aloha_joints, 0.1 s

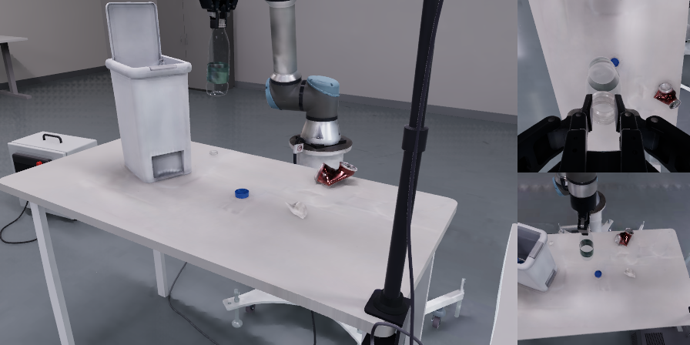R joints 131 -103 -57 -108 88 108, 524 267 456, 5 0 -100, -93 -37 -4, 25. Camera 993 1314 536, -45 -81 -38, -87 48 0
[2.287, -1.795, -0.989, -1.890, 1.535, 1.893, 0.29]

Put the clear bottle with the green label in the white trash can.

[2.142, -1.743, -0.892, -2.022, 1.530, 1.949, 0.00]
